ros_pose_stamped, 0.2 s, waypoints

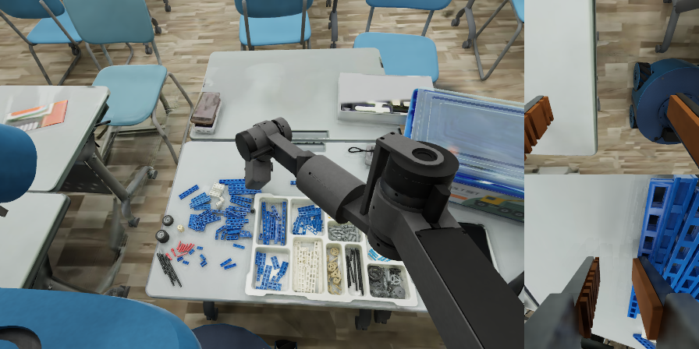R 549 -86 30, 24 36 -90, -96 -6 -28, 19. L 305 434 224, -2 -3 -100, 7 -100 2, 68. Camera 79 -212 749, 54 10 -84, 7 -100 -7
right_pose: {position: {x: 0.5491, y: -0.0864, z: 0.0305}, orientation: {x: -0.729, y: 0.648, z: 0.029, w: 0.218}}
right_gripper: {position: 0.0188}
left_pose: {position: {x: 0.3053, y: 0.4341, z: 0.2245}, orientation: {x: 0.999, y: 0.032, z: -0.010, w: 0.013}}
left_gripper: {position: 0.0680}

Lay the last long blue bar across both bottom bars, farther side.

right_pose: {position: {x: 0.5505, y: -0.0860, z: 0.0250}, orientation: {x: -0.728, y: 0.650, z: 0.032, w: 0.218}}
right_gripper: {position: 0.0197}
left_pose: {position: {x: 0.3053, y: 0.4339, z: 0.2245}, orientation: {x: 0.999, y: 0.033, z: -0.011, w: 0.013}}
